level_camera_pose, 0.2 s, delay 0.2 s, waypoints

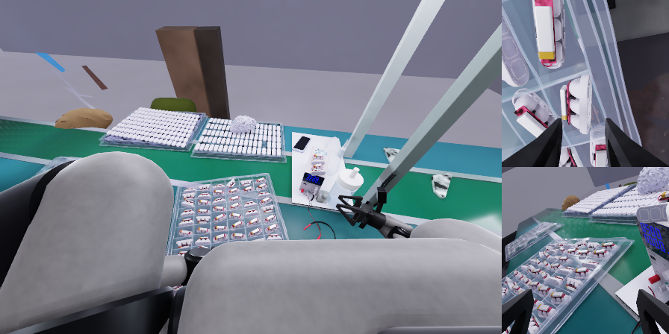R 333 540 337, -82 -1 58, 52 43 74, 78. L -98 647 131, 2 100 -2, -16 -2 -99, 32. Base. Camera 704, 0 72 69, 100 0 0
R583635334418499558552543574078 L476662283502600498484498401032 B500500500

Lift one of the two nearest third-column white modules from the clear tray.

L476662283502600499484499401031
